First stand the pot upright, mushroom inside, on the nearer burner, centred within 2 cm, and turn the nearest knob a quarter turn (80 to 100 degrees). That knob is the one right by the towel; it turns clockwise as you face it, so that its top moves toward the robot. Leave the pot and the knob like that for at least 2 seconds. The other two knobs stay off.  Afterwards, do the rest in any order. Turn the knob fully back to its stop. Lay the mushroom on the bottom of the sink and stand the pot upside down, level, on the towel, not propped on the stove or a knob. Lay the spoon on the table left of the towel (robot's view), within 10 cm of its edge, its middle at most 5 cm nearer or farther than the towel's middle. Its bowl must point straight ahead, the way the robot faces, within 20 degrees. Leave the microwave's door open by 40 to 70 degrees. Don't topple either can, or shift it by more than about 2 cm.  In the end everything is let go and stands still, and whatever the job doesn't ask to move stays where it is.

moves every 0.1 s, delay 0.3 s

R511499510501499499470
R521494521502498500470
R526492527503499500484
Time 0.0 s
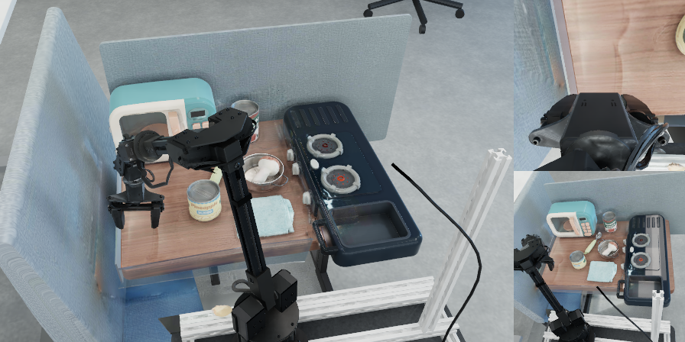C543 R444678404495599486401493488050

R528493529503500500500
R528493530504499500500
R527495528503499499500
R526493528503500499500
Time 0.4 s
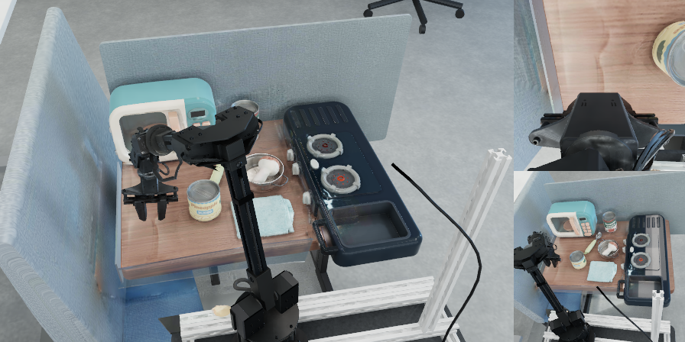C543 R453678411497599488402495483021

R527492529504499499500
R527494528503499500500
R527494528503500500500
R529494529503499499500
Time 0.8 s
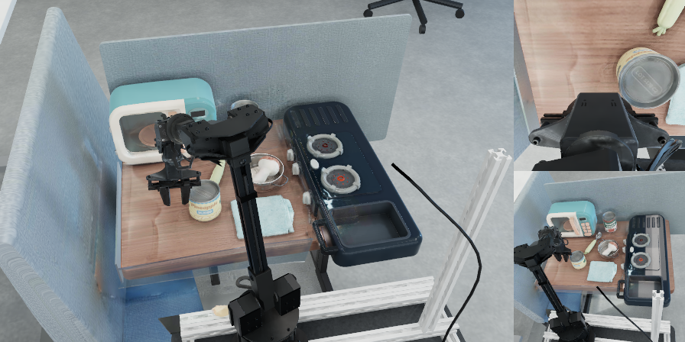C543 R463676421499600491402497480021

R527494527503499499500
R527496527503500499500
R528497528503499499500
R522498521
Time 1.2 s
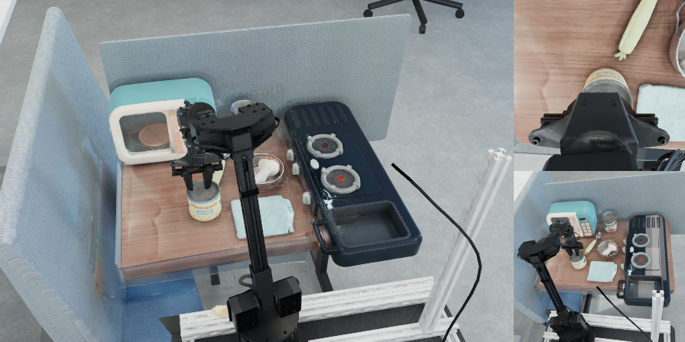C543 R473675430500600494403499477021

R519500519502500500500
R518501519
R519502519
R515501513502501499500
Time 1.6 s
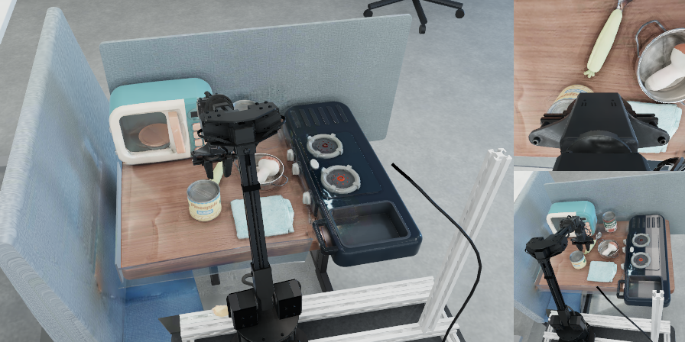C543 R481676438501600496403500475021

R512500511
R510498512
R510498512
R509499510
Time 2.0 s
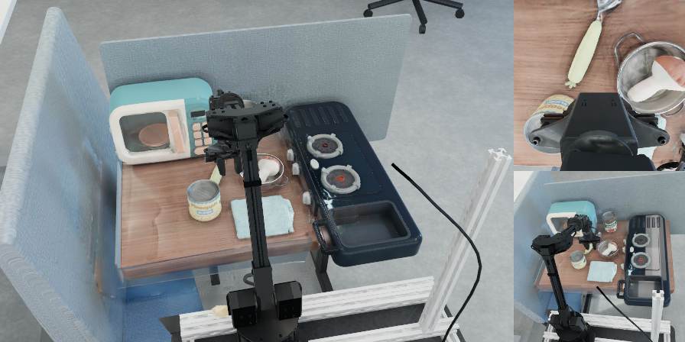C543 R487678442502600496403501475021

R508498509
R508497509502499500500
R508498509
R508498509
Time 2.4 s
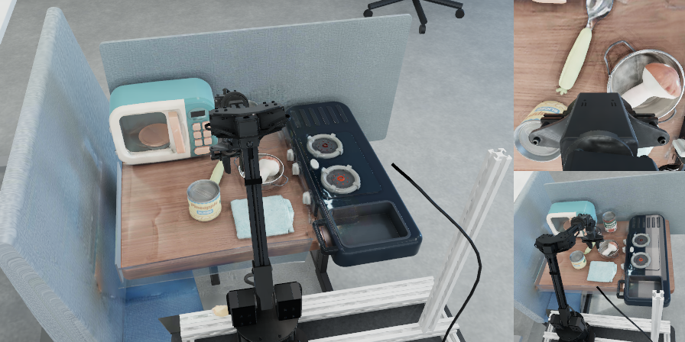C543 R489679445502600496403501475021

R505496508
R503496505
R502495504
R502496504
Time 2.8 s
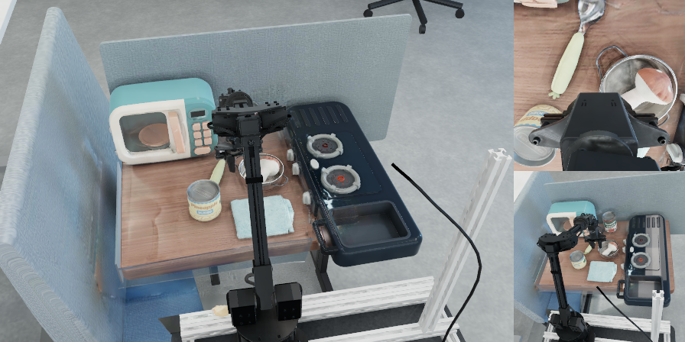C543 R491680446502600497403501475021

R502496504
R503496504
R501496503
R501498501
R501498501
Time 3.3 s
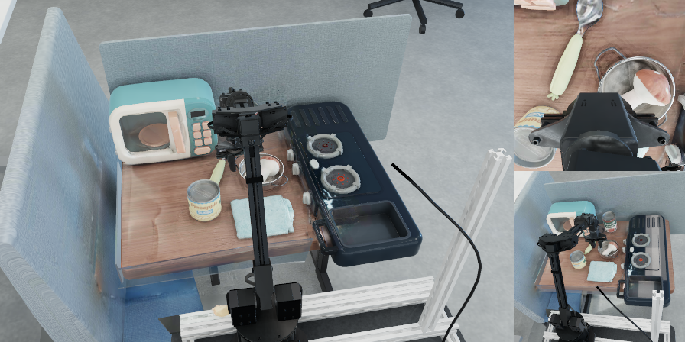C543 R491679447502600497403501475021

hold
hold
hold
hold
R499507500
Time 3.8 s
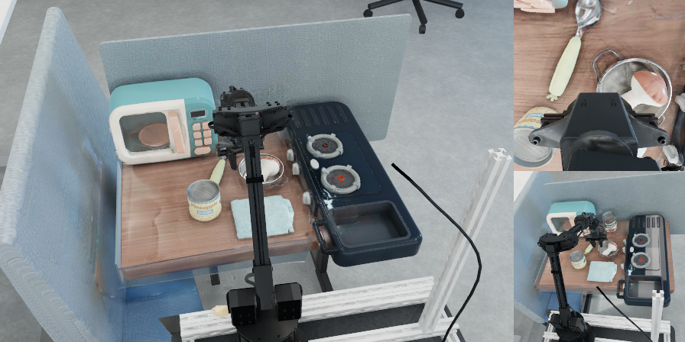C543 R492679447502600498403501475021

R498514499
R498516498
R498513498
R498512497
R498512497
R498512497
R498512496
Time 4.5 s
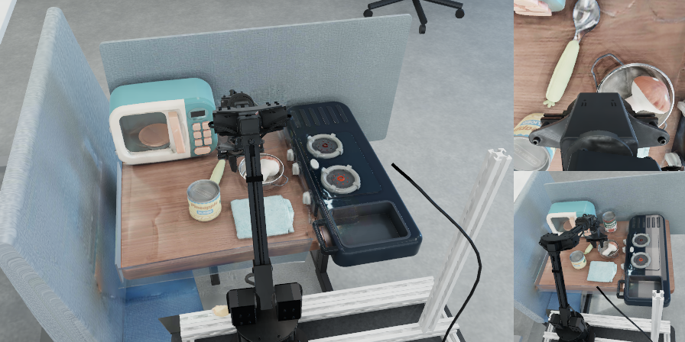C543 R492682449502600500403502475021

R498512497
R498511497
R498508497
R499506497
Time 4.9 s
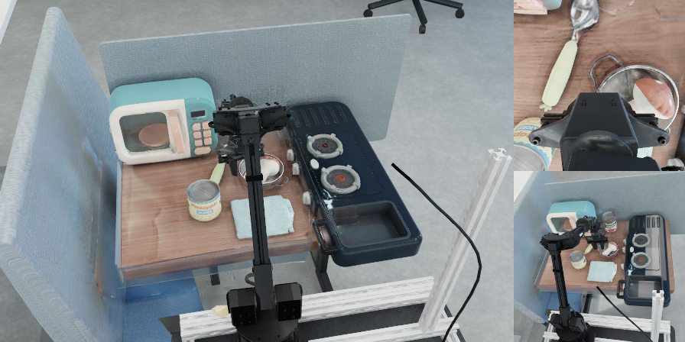C543 R492685448502600500403502475021

R498505497
R498504497
R498504497
R498504497
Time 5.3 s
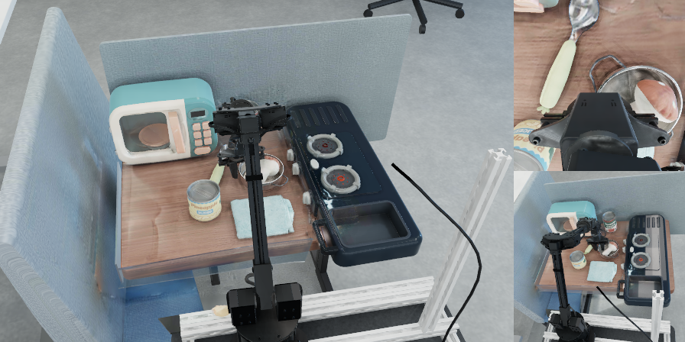C543 R492686448502600499403502475021

R499503498
R499501499
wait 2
R499501500500500500479
R499501500500500500479
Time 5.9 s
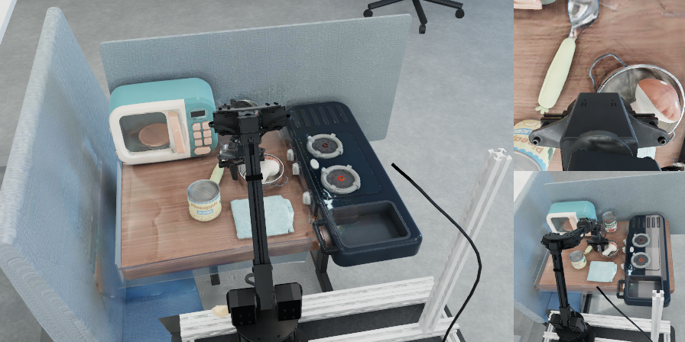C543 R492687448502600499403502475021

R500501499500500500492
R500501499500500500492
R500500500500500500492
hold
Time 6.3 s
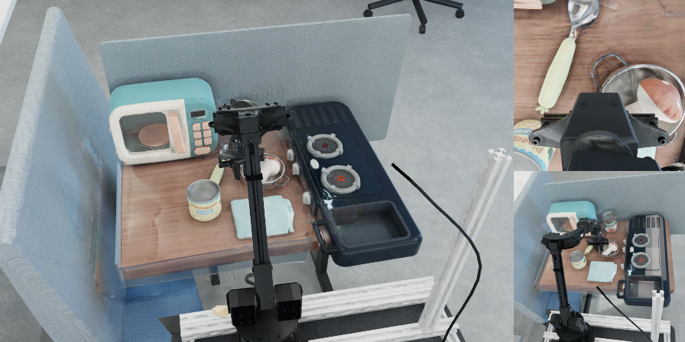C543 R492687448502600499403502475009

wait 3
R503483500
R506466500
R520463493501494500492
R532463489503487500492
R538467488503488500492
R538473488502490500492
R527481491502493500492
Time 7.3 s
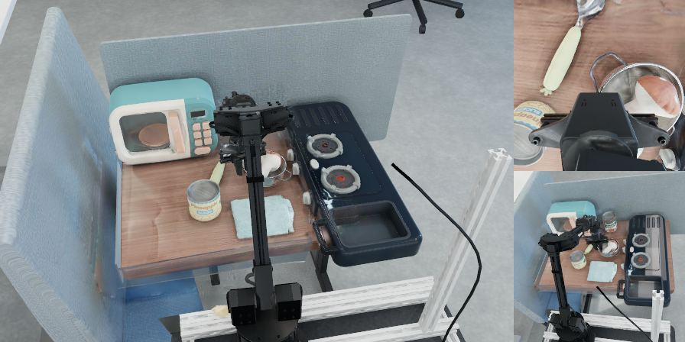C543 R496678444502600497407501463008

R527483491502492500492
R532484488501487500492
R527486491501492500492
R529489491502492500492
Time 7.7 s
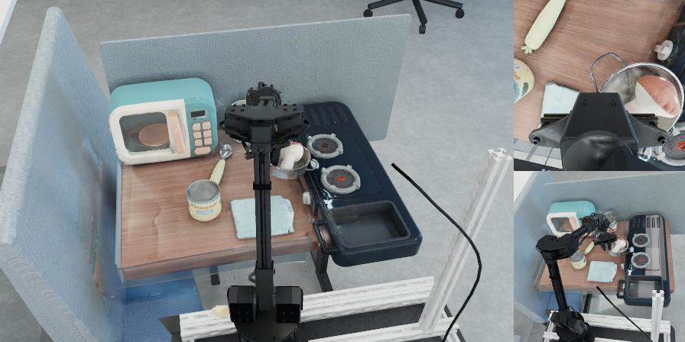C543 R508672440502600497415501448008

R533492488502486500492
R527492490502492500492
R529493491502491500492
R532494489502484499492
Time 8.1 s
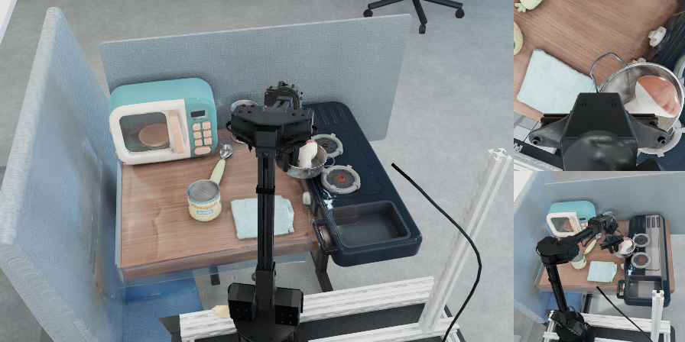C543 R518670435502600497428499431008

R523494493502492499492
R522495492501494500492
R523495492502489500492
R525494492502491499492
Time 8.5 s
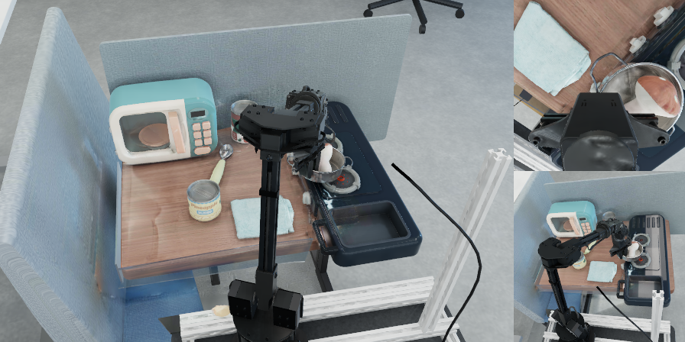C543 R528670431502600497438499421008

R517493495502496499492
R512497497502498499492
R511500497502496499492
R511501496501496499492
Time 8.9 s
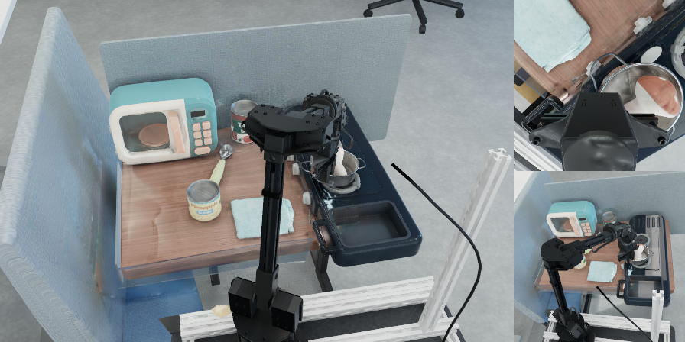C543 R535670428502600497451498413008

R511500497501497499492
R507503498
R505504498
R504505498
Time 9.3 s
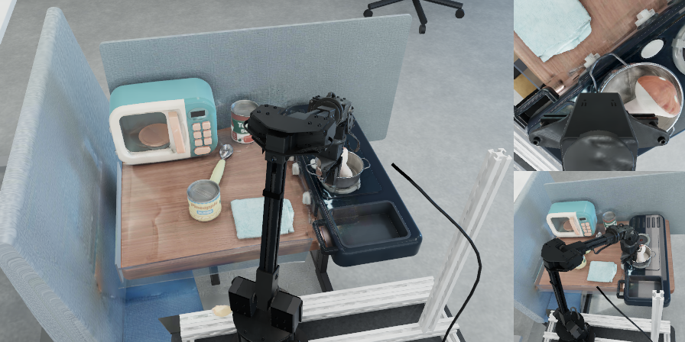C543 R537671427503600499457501410008

R505505498
R504504498
R503503497
R503503497
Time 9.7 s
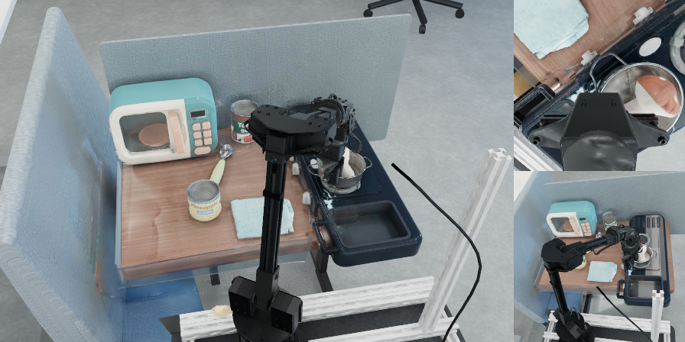C543 R538672428504600502457504410008

R502503497
R503503497
R503502497
R502503497
R502502498
R502502498
R502502498
R501501498
R501501499
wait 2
R500501499500500501514
R500501500500500500512
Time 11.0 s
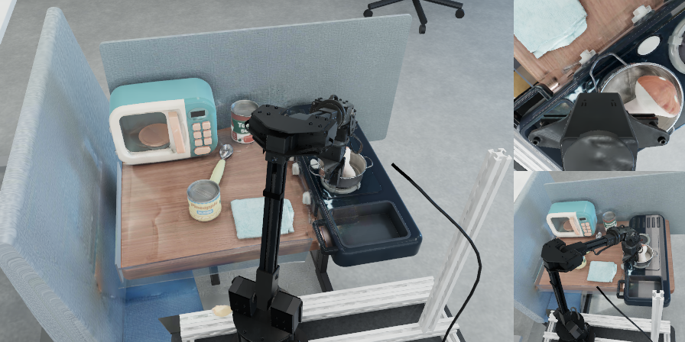C543 R538672428504600503457504410008

R501499501501501500509
R498493504
R497493504
R497496503
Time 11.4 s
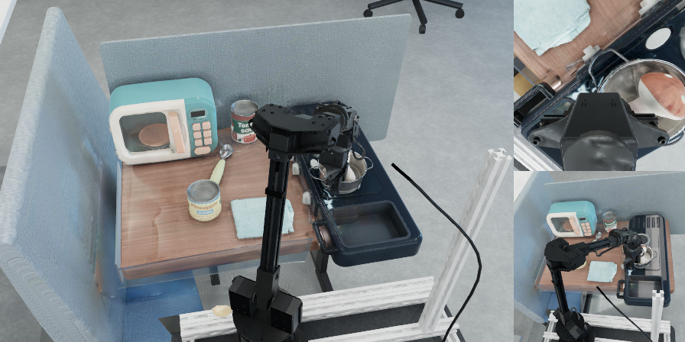C543 R539675426502600499456500410019

R499498502
R500498502
R498483503500498500500
R496469505500496499500
R489473507502491498500
R481483508502485498500
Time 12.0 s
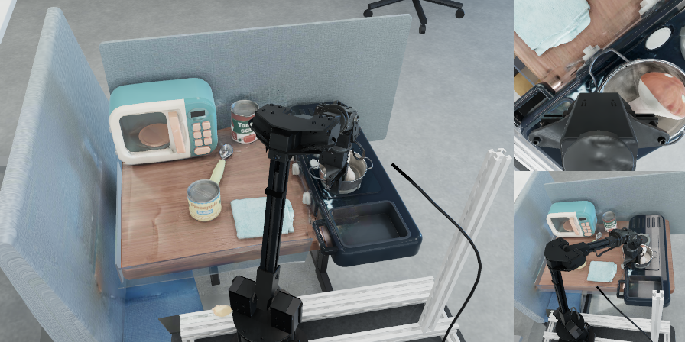C543 R539674425501600497456498410020

R473495508500482498500
R469500509501481497500
R467501509501480498500
R467502508500479498500
